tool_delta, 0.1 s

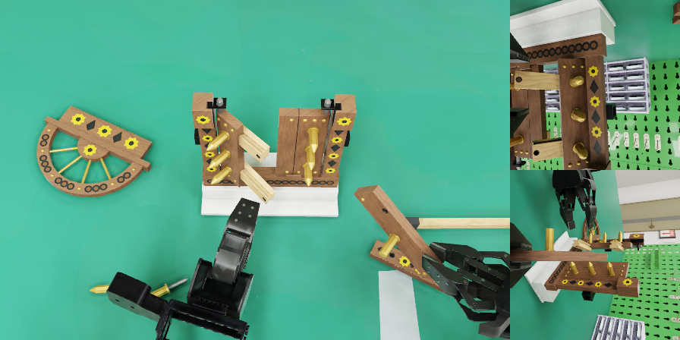R 219 686 275, -75 27 60, 62 0 78, 12. L -11 731 355, 30 1 96, 7 -100 -1, 46. Camera 832, 0 86 50, 100 0 0

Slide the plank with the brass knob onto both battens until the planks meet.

R500500500500500500488 L498498503499501496501
